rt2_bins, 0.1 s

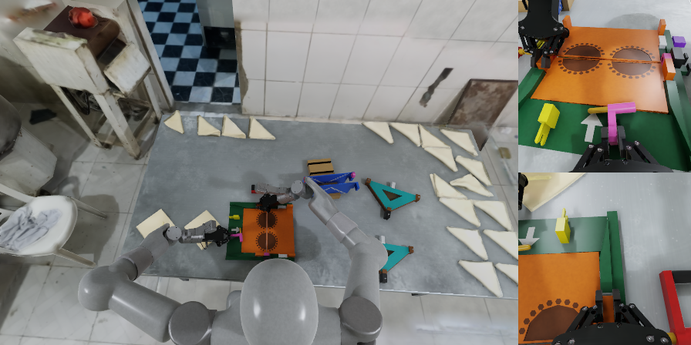R 503 41 27, 2 72 -69, 100 -3 0, 12. L 361 167 23, 14 -88 -45, -99 -16 1, 11. Camera 14 45 1227, 49 -1 -87, -1 -100 0

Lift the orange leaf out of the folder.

0 128 128 128 128 128 128 255 128 128 128 128 128 128 255
